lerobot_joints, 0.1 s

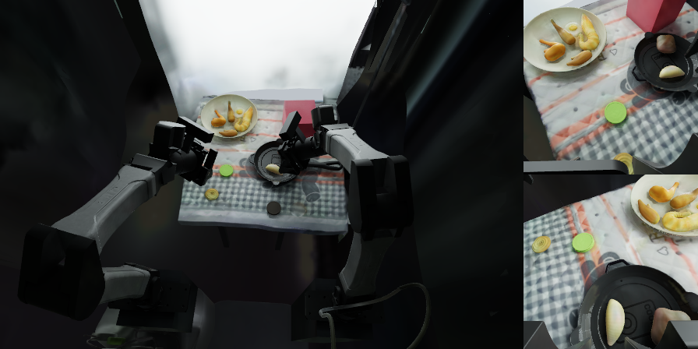R joints 10 111 76 -32 -44 -48, 383 -88 51, 15 73 -67, 94 -32 -14, 36. L joints -13 76 49 -20 12 13, 323 150 104, 61 -35 -71, -50 -87 0, 57. Camera -102 -26 849, 49 1 -87, 5 -100 2
{"right_j1.pos": 10.0, "right_j2.pos": 111.1, "right_j3.pos": 75.6, "right_j4.pos": -32.5, "right_j5.pos": -43.7, "right_j6.pos": -48.5, "right_grip.pos": 49, "left_j1.pos": -12.7, "left_j2.pos": 76.3, "left_j3.pos": 49.0, "left_j4.pos": -19.6, "left_j5.pos": 12.3, "left_j6.pos": 12.5, "left_grip.pos": 77}

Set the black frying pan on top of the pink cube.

{"right_j1.pos": 0.2, "right_j2.pos": 115.6, "right_j3.pos": 92.9, "right_j4.pos": -59.1, "right_j5.pos": -41.1, "right_j6.pos": -78.2, "right_grip.pos": 56, "left_j1.pos": -12.7, "left_j2.pos": 76.3, "left_j3.pos": 49.0, "left_j4.pos": -19.6, "left_j5.pos": 12.3, "left_j6.pos": 12.5, "left_grip.pos": 77}
